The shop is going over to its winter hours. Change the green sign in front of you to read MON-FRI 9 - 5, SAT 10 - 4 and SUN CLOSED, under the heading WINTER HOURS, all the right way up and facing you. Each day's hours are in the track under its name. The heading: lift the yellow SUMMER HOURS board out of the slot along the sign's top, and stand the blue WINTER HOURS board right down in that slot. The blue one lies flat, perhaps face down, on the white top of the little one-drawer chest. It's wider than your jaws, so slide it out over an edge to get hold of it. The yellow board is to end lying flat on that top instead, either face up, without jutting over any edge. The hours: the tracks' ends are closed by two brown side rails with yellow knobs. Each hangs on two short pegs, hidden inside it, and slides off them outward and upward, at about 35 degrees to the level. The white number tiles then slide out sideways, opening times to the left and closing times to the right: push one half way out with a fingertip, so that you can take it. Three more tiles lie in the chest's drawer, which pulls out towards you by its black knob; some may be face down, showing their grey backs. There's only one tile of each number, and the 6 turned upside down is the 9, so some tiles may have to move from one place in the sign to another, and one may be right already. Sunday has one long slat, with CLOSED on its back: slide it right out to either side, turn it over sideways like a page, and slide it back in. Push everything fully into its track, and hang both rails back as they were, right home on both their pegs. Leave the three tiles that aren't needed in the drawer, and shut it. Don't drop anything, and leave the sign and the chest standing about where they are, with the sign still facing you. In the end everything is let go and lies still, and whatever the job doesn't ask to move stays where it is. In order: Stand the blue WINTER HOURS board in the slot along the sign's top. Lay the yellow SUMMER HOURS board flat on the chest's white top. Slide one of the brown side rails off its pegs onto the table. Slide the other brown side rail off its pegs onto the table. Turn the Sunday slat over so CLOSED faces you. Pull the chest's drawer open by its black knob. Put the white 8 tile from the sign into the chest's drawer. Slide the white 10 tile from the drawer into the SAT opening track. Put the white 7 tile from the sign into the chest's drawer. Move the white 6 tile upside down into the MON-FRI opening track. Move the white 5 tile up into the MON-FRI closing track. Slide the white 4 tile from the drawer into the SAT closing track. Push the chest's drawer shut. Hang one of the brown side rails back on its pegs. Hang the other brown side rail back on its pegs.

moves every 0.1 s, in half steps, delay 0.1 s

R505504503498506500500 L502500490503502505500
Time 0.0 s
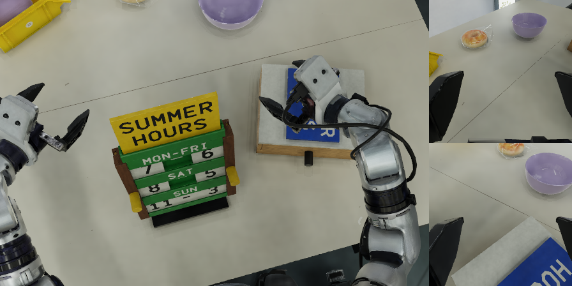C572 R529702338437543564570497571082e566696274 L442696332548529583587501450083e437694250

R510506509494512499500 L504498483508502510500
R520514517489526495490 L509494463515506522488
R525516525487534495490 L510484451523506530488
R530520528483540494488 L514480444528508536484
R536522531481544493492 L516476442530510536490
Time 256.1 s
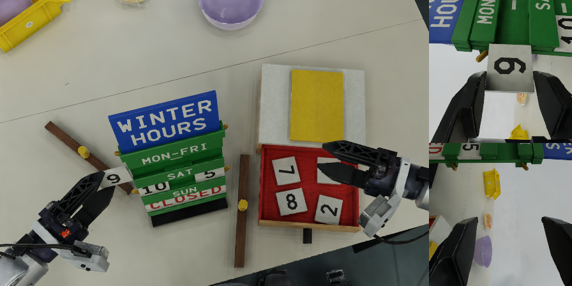C572 R543687305406509534497402518057e583656256 L463688296566504575516597481041e425669220

L487498509503494495490
L487498509505494489490
L492500508504496483490
L496502507504498483490
L500506510502496490490
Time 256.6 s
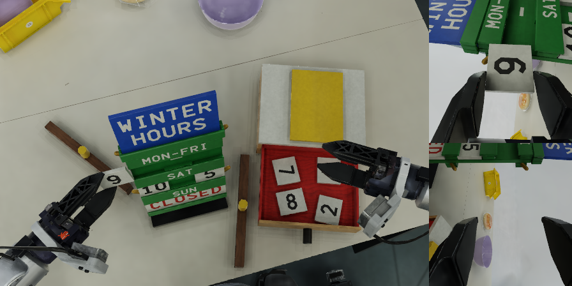C572 R543687305406509534497402518057e583656256 L464687296567495574525595484041e425671220

L503510511
L498512516500494502490
L499514514
L496518509
L490520508499494504490
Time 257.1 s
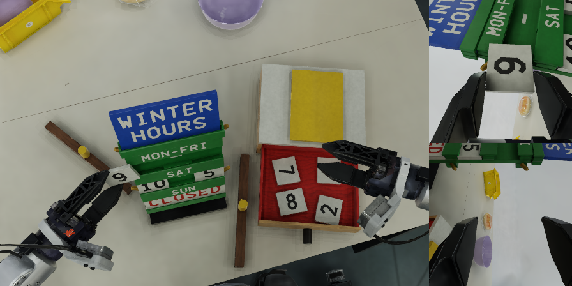C572 R543687305406509534497402518057e583656256 L465688297567492574528595484041e425675221

L490518506499494504490
L490514508499494504490
L492510508498496508490
L494510509495496513490
L496508509494496517490
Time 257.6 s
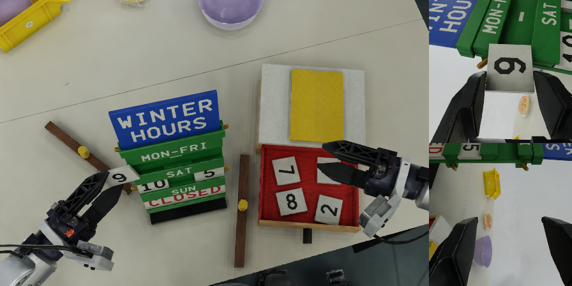C572 R543687305406509534497402518057e583656256 L465688297567494574526595485041e425675221

L498506510493496521490
L497500512494496517490
L495496513496496516490
L493498513498496508490
L491498512499494504490
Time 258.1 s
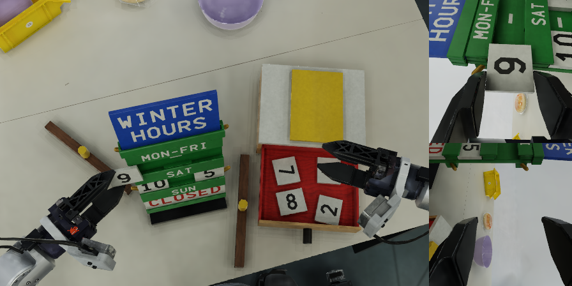C572 R543687305406509534497402518057e583656256 L466689297569505573515597480041e425672221

L489500510500494502490
L489500510501494502490
L489498510501494502490
L489498510501494502490
L489500510501494502490
L490500508
L492498506
L495498505
L495498505
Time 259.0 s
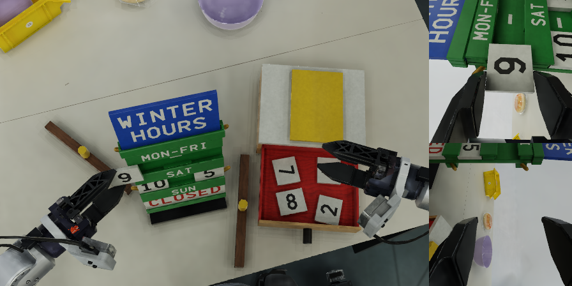C572 R543687305406509534497402518057e583656256 L466689298568505573514597480041e425672221

L495500503
L497500503
L497500503
hold
hold
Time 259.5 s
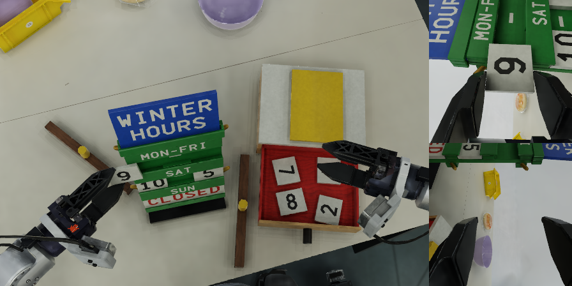C572 R543687305406509534497402518057e583656256 L466688298568505573514597480041e425672221

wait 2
L492500498
L486500497
L477498494
L471498493
L471498493
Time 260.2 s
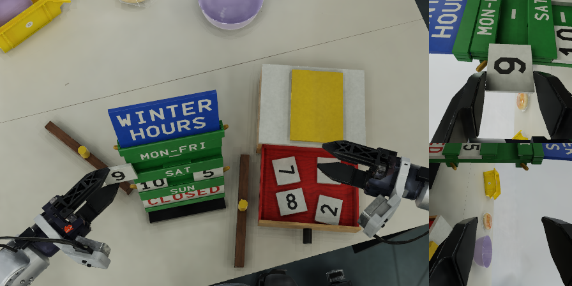C572 R543687305406509534497402518057e583656256 L462688298567504574514597481041e425671221

L478500490
L500498484499508496490
L505500487499506498490
L512500493500506492490
L513502497501506486490
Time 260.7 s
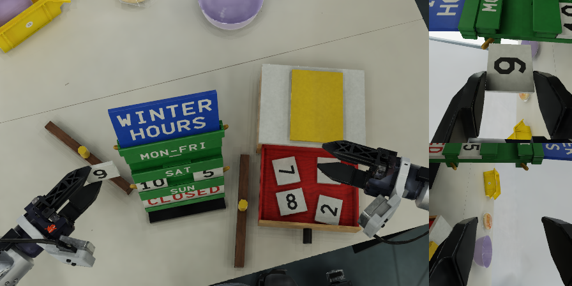C572 R543687305406509534497402518057e583656256 L458687299565504576515597482041e425672221

L516504502503504480490
L518504502503504480490
L525506500501506486490
L527508498498506493490
L523508497498506500490
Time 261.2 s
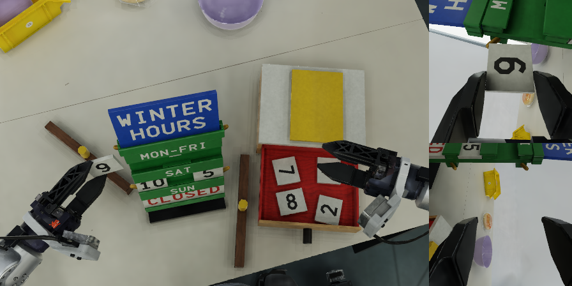C572 R543687305406509534497402518057e583656256 L459687302563494578526596486041e425676222

L520510495498508500490
L519514490498510500490
L515518487496508499490
L515516487496508499490
L515510487498508500490
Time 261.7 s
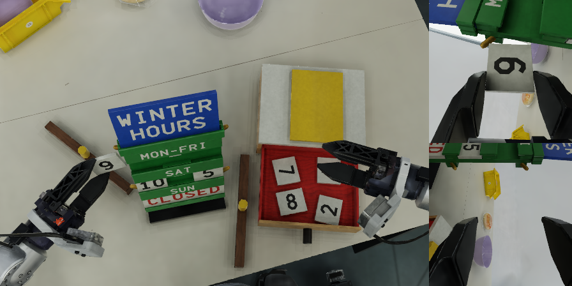C572 R543687305406509534497402518057e583656256 L459689302563494578526596486041e425677223

L517506490497508503490
L519502488494510507490
L521500491493510513490
L525498490492512515490
L525498490493512513490
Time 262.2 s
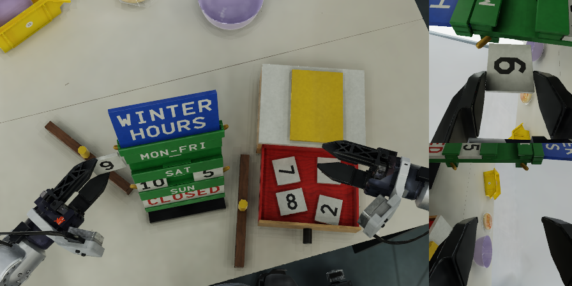C572 R543687305406509534497402518057e583656256 L460689302564500577519597484041e425676223

L523498489493510511490
L521500489495510505490
L517500488496508501490
L517500490496508499490
L515500489496508499490
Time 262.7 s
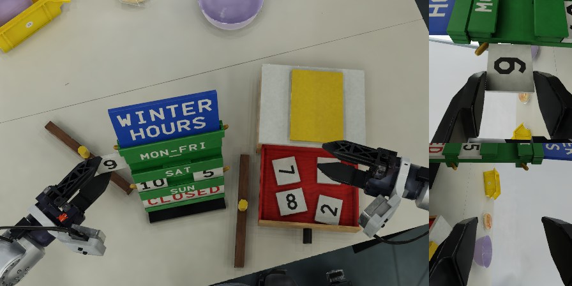C572 R543687305406509534497402518057e583656256 L461689302564506576513597482041e424674223

L515500489499508498490
L515500489499508498490
L513500489499506498490
L513500491499506498490
L512500493499506498490
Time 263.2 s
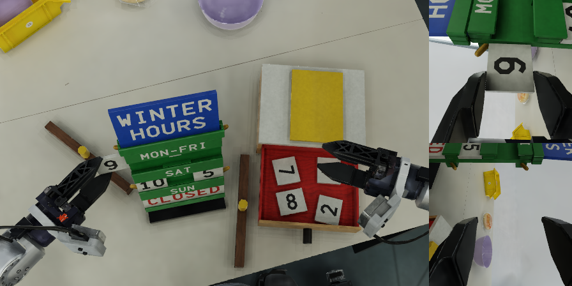C572 R543687305406509534497402518057e583656256 L461689302565507576513597481041e424674223

L510500494
L510502494
L510500494
L509500496
L509500496
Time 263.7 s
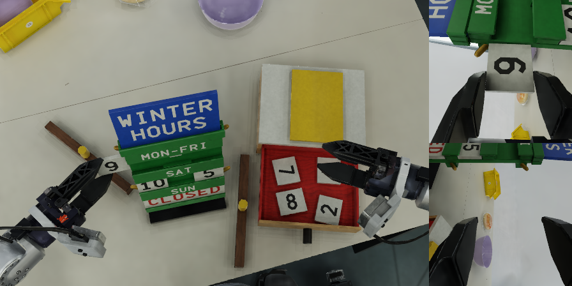C572 R543687305406509534497402518057e583656256 L461689302565506575513597480041e424673223

L509500496
L509500496
L509500496
L509500496
L509500496
L509500496
L503500497
L497498495500502500490
L489496495
L482494498500498500490
L483496502
L481500510501492502490
L482500506503492495490
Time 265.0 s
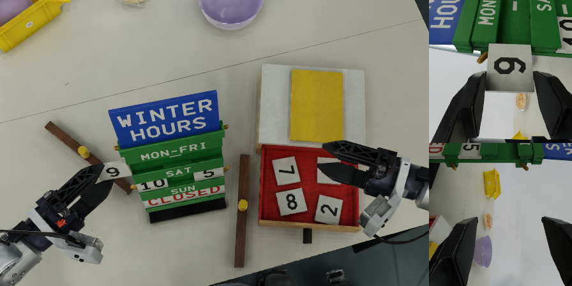C572 R543687305406509534497402518057e583656256 L462688299569506572514597479041e424673222

L484500500503492488490
L489502495504492484490
L495500495506492485490
L501500502504492491490
L506500508502494499490
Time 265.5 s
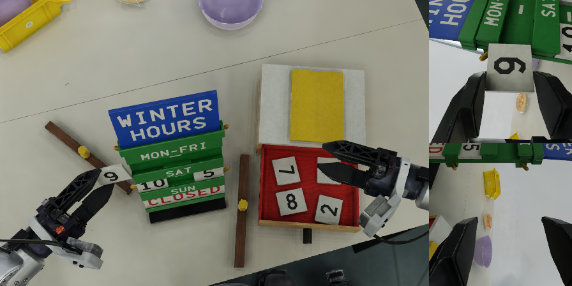C572 R543687305406509534497402518057e583656256 L463688297568496573526595481041e425674222

L501504515501494502490
L492508517501492504490
L488514514501492504490
L486520509501492506490
L486516509501492506490
